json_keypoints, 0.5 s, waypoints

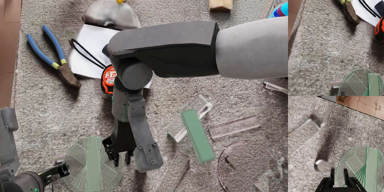R 320 73 16, -39 24 -89, 6 97 24, 19. L 345 212 15, 35 -29 -89, -7 -96 28, 14. Camera 123 86 816, 38 -13 -92, -31 -95 0
{"right": {"points": [367.2, 44.0, 122.3, 318.6, 54.3, 11.3, 321.1, 92.3, 20.7]}, "left": {"points": [303.4, 246.5, 122.2, 343.7, 195.3, 20.0, 346.2, 227.9, 10.3]}}

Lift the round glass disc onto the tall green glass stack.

{"right": {"points": [366.1, 47.0, 122.4, 318.0, 58.0, 11.3, 320.8, 95.6, 20.6]}, "left": {"points": [302.0, 239.8, 121.8, 340.3, 187.7, 19.2, 343.1, 220.8, 9.3]}}
